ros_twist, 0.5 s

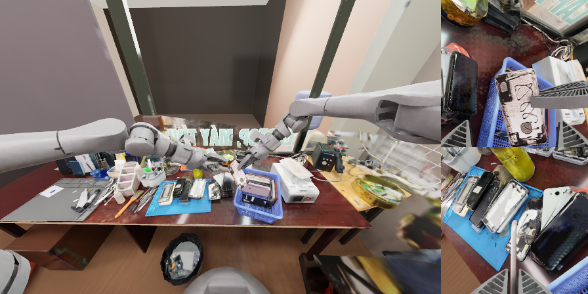R 561 -69 228, -1 62 -78, 53 -66 -53, 7. L 507 49 288, 42 -63 -65, -11 -74 66, 86. Base. Camera 45 25 667, 86 2 -51, 2 -100 -1

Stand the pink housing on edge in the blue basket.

right_twist: {linear: {x: -0.086, y: -0.060, z: -0.035}, angular: {x: -0.56, y: -0.23, z: 0.61}}
right_gripper: {position: 0.000}
left_twist: {linear: {x: -0.001, y: 0.002, z: 0.000}, angular: {x: 0.00, y: 0.00, z: 0.00}}
left_gripper: {position: 0.087}
cmd_vel: {linear: {x: 0.000, y: 0.000}, angular: {z: 0.000}}
